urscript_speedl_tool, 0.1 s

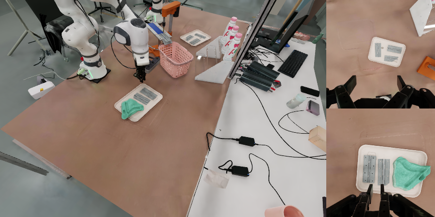R -96 674 705, 0 100 0, -51 0 -86, 22. L 464 370 1596, -6 100 2, -55 -2 -84, 88. Camera 858, 4 81 58, 100 -5 0

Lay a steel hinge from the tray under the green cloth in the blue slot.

speedl(in_tool([-0.041, 0.037, 0.129, -0.01, -0.01, 0.05]), a=5) # right
rq_move(192) # right
speedl(in_tool([0.000, 0.000, 0.000, 0.00, 0.00, 0.00]), a=5) # left
rq_move(0) # left
